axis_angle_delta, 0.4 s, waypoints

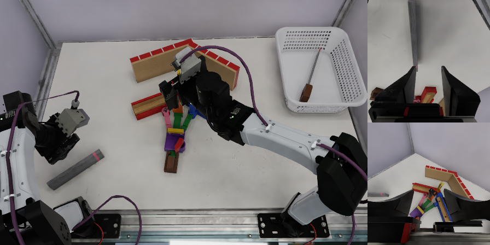R 346 32 254, 79 59 -15, 60 -79 8, 88. L 191 372 141, 33 -16 -93, 74 65 16, 48. Camera -177 -14 929, 50 3 -87, 0 -100 -3

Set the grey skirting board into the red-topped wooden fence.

right position: 1.6 -2.7 -6.8; rotation: -0.64 -0.23 -0.73 5.6
left position: -2.0 -1.3 -5.8; rotation: -0.95 0.08 -0.30 14.4; gripper: 4.9
